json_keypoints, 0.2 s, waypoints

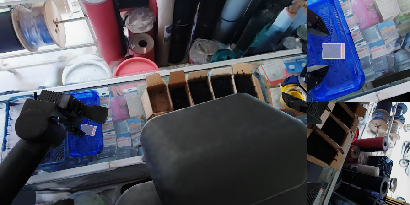R 267 -447 242, 75 29 -60, 38 -92 3, 103. L 344 274 78, 0 0 -100, -91 40 0, 59. Camera 62 67 902, 35 -8 -93, -23 -97 0
{"right": {"points": [176.9, -481.2, 313.4, 243.1, -389.9, 239.6, 290.0, -503.5, 243.6]}, "left": {"points": [343.6, 273.9, 198.4, 307.6, 290.3, 78.4, 379.9, 258.4, 78.4]}}

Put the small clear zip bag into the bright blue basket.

{"done": true}
